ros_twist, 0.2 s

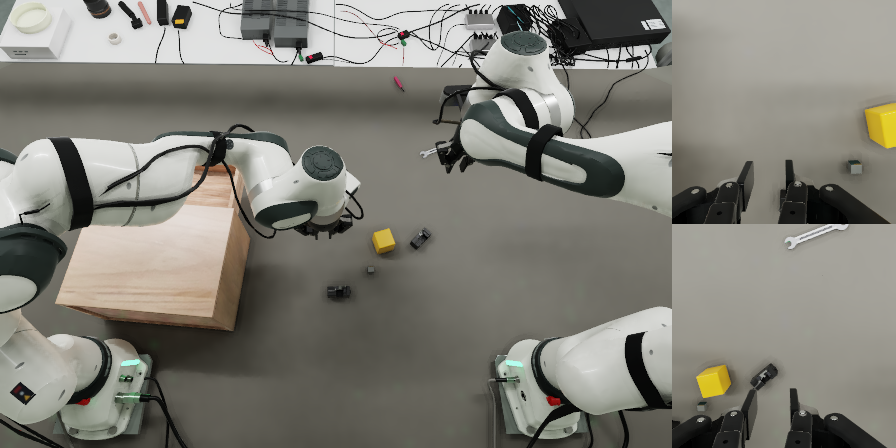R 434 -308 267, -3 2 -100, 9 -100 -2, 31. L 307 5 154, 3 2 -100, 7 -100 -1, 30. Camera -54 -17 1074, 39 -1 -92, 0 -100 1

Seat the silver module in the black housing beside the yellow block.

right_twist: {linear: {x: -0.038, y: 0.039, z: -0.030}, angular: {x: 0.00, y: 0.00, z: 0.00}}
right_gripper: {position: 0.032}
left_twist: {linear: {x: 0.034, y: 0.086, z: 0.050}, angular: {x: 0.00, y: -0.01, z: -0.02}}
left_gripper: {position: 0.031}
